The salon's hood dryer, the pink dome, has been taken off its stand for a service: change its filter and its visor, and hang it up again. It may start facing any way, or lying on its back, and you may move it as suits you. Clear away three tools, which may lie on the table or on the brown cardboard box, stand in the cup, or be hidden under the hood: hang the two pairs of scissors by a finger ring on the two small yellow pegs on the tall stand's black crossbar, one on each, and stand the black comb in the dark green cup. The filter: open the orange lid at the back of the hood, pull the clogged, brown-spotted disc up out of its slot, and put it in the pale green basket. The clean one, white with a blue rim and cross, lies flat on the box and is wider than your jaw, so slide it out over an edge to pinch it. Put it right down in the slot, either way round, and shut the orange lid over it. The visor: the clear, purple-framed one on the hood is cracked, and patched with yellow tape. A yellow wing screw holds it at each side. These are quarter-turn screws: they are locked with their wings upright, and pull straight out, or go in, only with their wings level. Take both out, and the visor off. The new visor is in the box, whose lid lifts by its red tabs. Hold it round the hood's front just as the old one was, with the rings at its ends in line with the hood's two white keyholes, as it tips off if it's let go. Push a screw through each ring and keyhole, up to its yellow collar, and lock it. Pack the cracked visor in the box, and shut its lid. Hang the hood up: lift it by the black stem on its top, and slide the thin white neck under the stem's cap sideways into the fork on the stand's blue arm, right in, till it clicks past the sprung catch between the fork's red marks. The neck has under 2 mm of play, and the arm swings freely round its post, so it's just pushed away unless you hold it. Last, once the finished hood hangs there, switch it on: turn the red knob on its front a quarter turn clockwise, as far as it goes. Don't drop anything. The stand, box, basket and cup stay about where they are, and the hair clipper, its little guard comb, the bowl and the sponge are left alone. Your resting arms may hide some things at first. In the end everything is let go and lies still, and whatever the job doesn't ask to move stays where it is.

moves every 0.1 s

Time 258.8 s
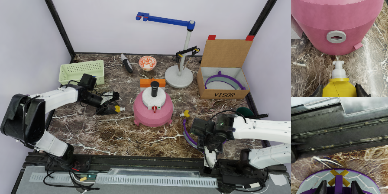C557 R567704309502600497403502524034 L463694359578563499500498400042

hold
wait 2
R501487500
R501474500
R501462500
R498455501
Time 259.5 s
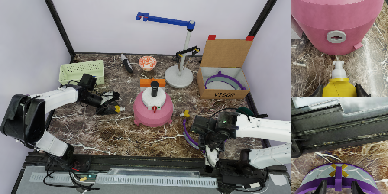C557 R567700309502600497403502524034 L463694359578563499500498400042

R502464501500504501500
R505474500499508502500
R508481504499515504500
R506480508500522506500
R504479514502526508500
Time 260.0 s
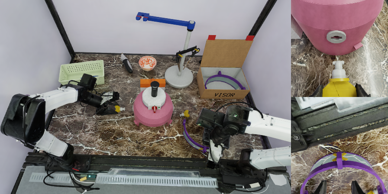C557 R568690311496600499406497535034 L463694359578563499500498400042

R502480516502528509500
R503483519503529508500
R503484521503529508500
R503485524504529508500
R503486526505530508500
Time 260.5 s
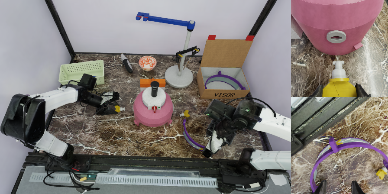C557 R571686318489599504424489564034 L463694359578563499500498400042

R503487529506530508500
R503487531507530507500
R503488534508530507500
R503488537509530507500
R502488539510530508500
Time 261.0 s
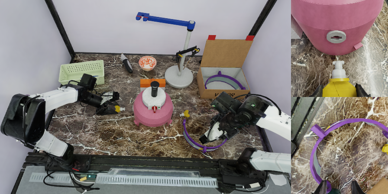C557 R575685324489599510447485584034 L463694359578563499500498400042

R503487541511530509500
R503488542511530509500
R504488543512530509500
R505488544512530509500
R506489545512530508500
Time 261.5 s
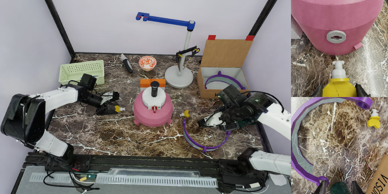C557 R579683335488597521479477595034 L463694359578563499500498400042

R507490546511530508500
R507491547511530509500
R508491548512530509500
R508489550513530510500
R510490551513530510500
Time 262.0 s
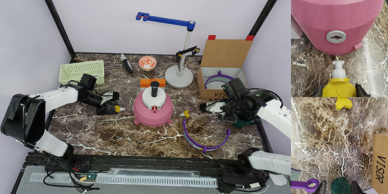C557 R585683348491594532517470594034 L463694359578563499500498400042

R511490552513530510500
R512489553514530511500
R512488554515529511500
R512487555516529512500
R513487556516529513500
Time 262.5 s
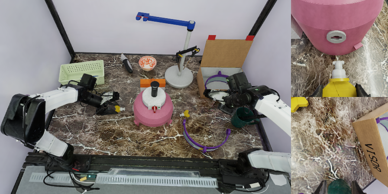C557 R591684361495591541550466580034 L463694359578563499500498400042

R514487558517529513500
R515486559518528514500
R516485560518528514500
R516484561519527515500
R517484562520527516500
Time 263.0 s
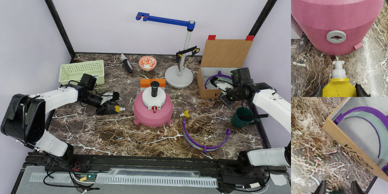C557 R599687375499586550576468557034 L463694359578563499500498400042

R516482564521526517500
R517481566522526517500
R516480567522525518500
R516481568523524519500
R516481568524523520500
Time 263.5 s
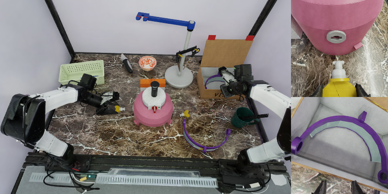C557 R606690391503580560593475528034 L463694359578563499500498400042

R515483568525522521500
R513483566525520521500
R508479555522515517500
R506478551521512516500
R504476547521510514500
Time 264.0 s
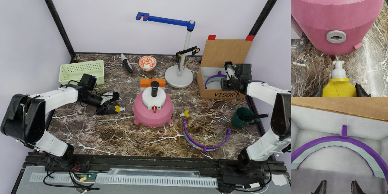C557 R611694404502572569599491506034 L463694359578563499500498400042

R504478544519509513500
R503482539516507509500
R503482536514505506500
R502480534513504504500
R503481531513503503500
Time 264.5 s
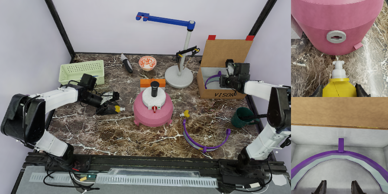C557 R611696411501568573600498500034 L463694359578563499500498400042

R503482529512503502500
R503483527511502502500
R503483528511502502500
R503481526511502502500
R503480524511503502500
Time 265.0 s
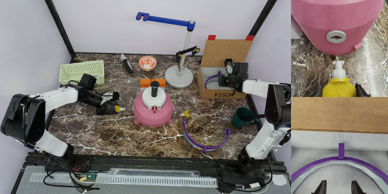C557 R611698414501567574600499500034 L463694359578563499500498400042

R503479521510503501500
R504478520510503501500
R504479520510502501500
R504480519510502501500
R503482517509502501500
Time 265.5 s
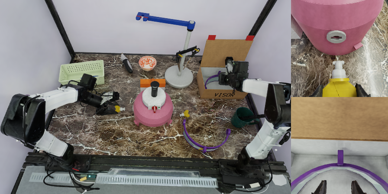C557 R611696416501565576600499500034 L463694359578563499500498400042

R503486512507502501500
R502491507504501500500
R501496503
hold
R500502499
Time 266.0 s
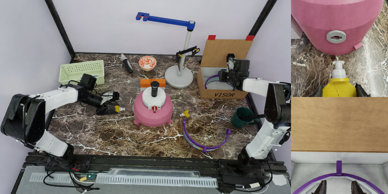C557 R612692420501560580600500499034 L463694359578563499500498400042

R500502499
R500502499
R500502499
R500501499
R500501499
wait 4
R500502499
R500501499
R500502498
R500501499
R500501499
R500505504
R500508509
R500511513
R501512515
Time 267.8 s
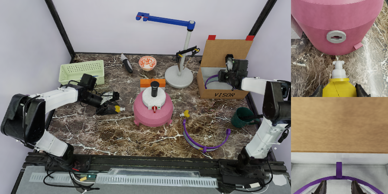C557 R612695421501562579600500499034 L463694359578563499500498400042

R500506512
R500502513503500500500
R501499513504500500500
R501498515504500500500
R501498512504500500500
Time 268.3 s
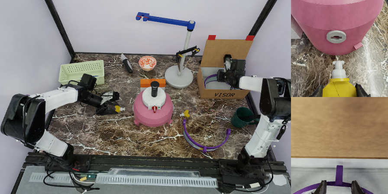C557 R612699425501563578600500499034 L463694359578563499500498400042

R501500510503500501500
R500502509
R500503510
R501505512
R500506508
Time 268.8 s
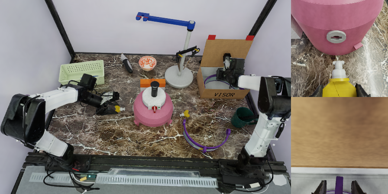C557 R612699429501561579600500499034 L463694359578563499500498400042

R501504504
R500503501
R500503500
R501503500
R500503500
R500503500
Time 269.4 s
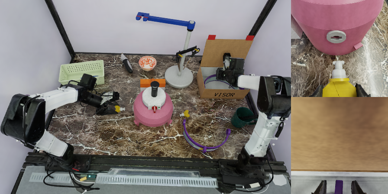C557 R612700429501561579600500498034 L463694359578563499500498400042

R501503500500500500466
R500503499500500500466
R500503498500500500482
R500503498499500500492
R501503498499500500492
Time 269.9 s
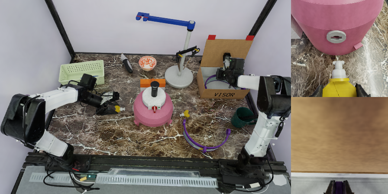C557 R612700430501560580600500499010 L463694359578563499500498400042

R500503498499500500492
R500503498
R500503498
R500503498
R500503498
R500503498
R500503498
R500502498
R500502498
R501502498
R500503498
R500502498
R500491497
R500480495
R500469495
R500459495
R499447499
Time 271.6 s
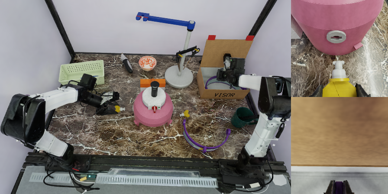C557 R613700427501565576600500498010 L463694359578563499500498400042

R498435504503500500492
R498425508507499500492
R498430510509499500492
R497428510510500500492
R498432511510500500492
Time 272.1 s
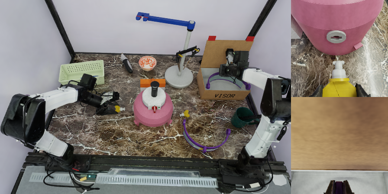C557 R613691426501568573600500498010 L463694359578563499500498400042

R499430513510500500492
R498435513511499500492
R498441511512499500492
R498449509511499500492
R498452508511500500492
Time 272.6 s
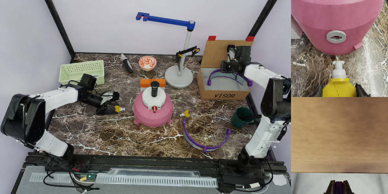C557 R613686427501569573600501498010 L463694359578563499500498400042

R499452509511500500492
R499451510512500500492
R498453510512500500492
R498464508510500500492
R498482505505500500492
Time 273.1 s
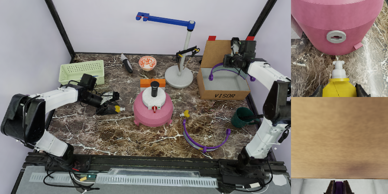C557 R613674429501562579600500498010 L463694359578563499500498400042

R498499503
R499508502
R499509502
R500508502
R500508502
R500508502
R500508502
R500506501
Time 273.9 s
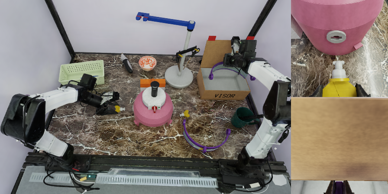C557 R613673430501561579600500498010 L463694359578563499500498400042

R500503500
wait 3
R494498489499496500492
R487496478498493500492
R479495465496489499492
R473493455496486499492
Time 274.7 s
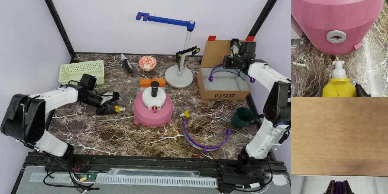C557 R612675427500562578600501499010 L463694359578563499500498400042

R467488450496482498492
R465491448496481497492
R465497447495480496492
R466504446494480496492
R473508457494483497492
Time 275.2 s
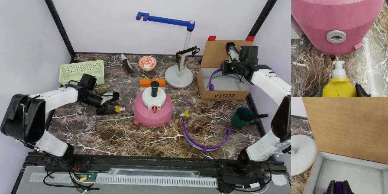C557 R600669412487563577598499518010 L463694359578563499500498400042

R474509457494482497492
R473509456495481496492
R468511449495479496492
R473509457496482497492
R472510457497481498492
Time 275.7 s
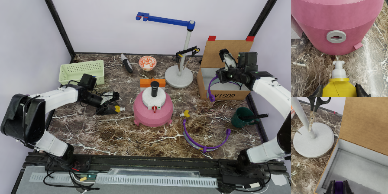C557 R591669400475564573594496535010 L463694359578563499500498400042

R473514457497480499492
R471519453496479499492
R466520452497476500492
R465520454498475501492
R469521459498477502492
